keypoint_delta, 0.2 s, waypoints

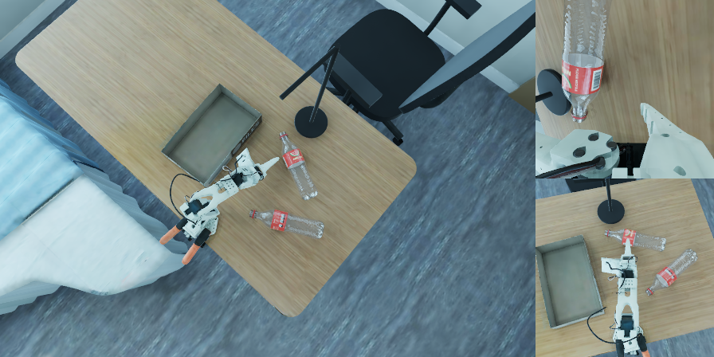R -4 1097 249, 44 85 28, -68 52 -51, 92. Camera 1191, 1 98 21, 100 -1 0

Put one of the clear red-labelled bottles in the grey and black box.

R529500514500508491482503493
